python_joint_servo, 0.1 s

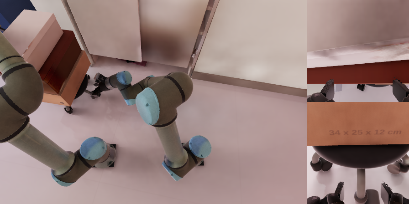R joints 126 -62 112 -184 -58 152, 396 349 144, 18 77 -61, 97 -22 0, 59. L joints 132 -67 40 -57 -119 -32, 437 664 493, 25 -43 -87, -92 17 -35, 88. Camera -189 -9 1041, 48 -3 -88, -2 -100 2
right.servo_j([2.192, -1.074, 1.947, -3.208, -1.019, 2.647])
right.gripper.move(0.059)
left.servo_j([2.302, -1.173, 0.702, -0.999, -2.083, -0.555])
left.gripper.move(0.088)

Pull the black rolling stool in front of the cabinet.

right.servo_j([2.188, -1.019, 1.971, -3.302, -1.014, 2.658])
right.gripper.move(0.061)
